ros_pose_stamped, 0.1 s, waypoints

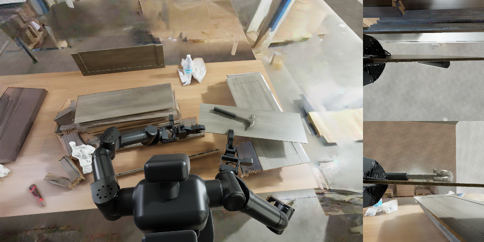R 406 -370 251, 96 -27 -2, -1 2 -100, 6. L 441 -203 259, 9 -100 1, -1 0 100, 6. Camera -175 -42 1289, 55 -3 -83, -8 -100 -2
right_pose: {position: {x: 0.4060, y: -0.3697, z: 0.2511}, orientation: {x: -0.425, y: 0.572, z: -0.557, w: 0.426}}
right_gripper: {position: 0.0059}
left_pose: {position: {x: 0.4411, y: -0.2028, z: 0.2590}, orientation: {x: 0.705, y: 0.029, z: 0.034, w: 0.708}}
left_gripper: {position: 0.0062}

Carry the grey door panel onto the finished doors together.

right_pose: {position: {x: 0.3976, y: -0.3859, z: 0.2443}, orientation: {x: -0.424, y: 0.568, z: -0.565, w: 0.422}}
right_gripper: {position: 0.0000}
left_pose: {position: {x: 0.4303, y: -0.2186, z: 0.2475}, orientation: {x: 0.708, y: 0.028, z: 0.027, w: 0.705}}
left_gripper: {position: 0.0000}
